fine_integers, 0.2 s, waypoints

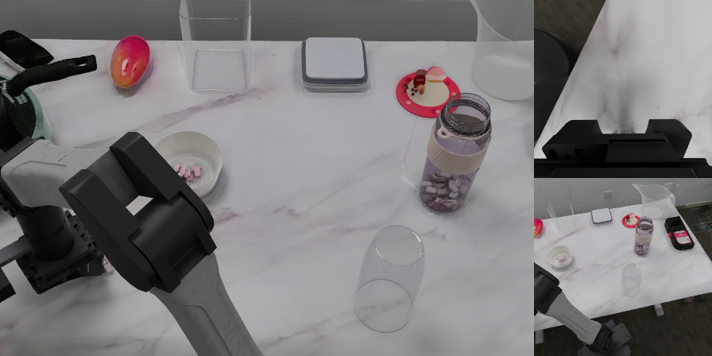R 333 164 16, -1 -1 -100, 95 32 -1, 26. Camera -285 103 941, 59 -19 -79, -31 -95 0
33338,16366,1635,-18245,-25484,189,2569

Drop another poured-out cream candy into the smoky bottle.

33782,15517,1539,-18574,-25247,178,2613
